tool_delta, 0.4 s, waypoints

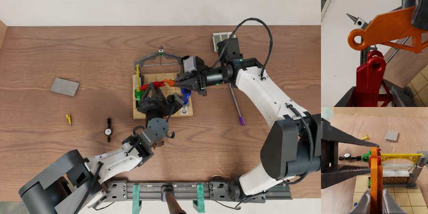R 60 578 287, -95 30 -4, -5 0 100, 10. L -19 594 275, -3 7 100, 59 81 -4, 34. Camera 784, 0 94 33, 100 0 0

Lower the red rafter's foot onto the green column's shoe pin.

R491500500499499499490 L500500500500500500466
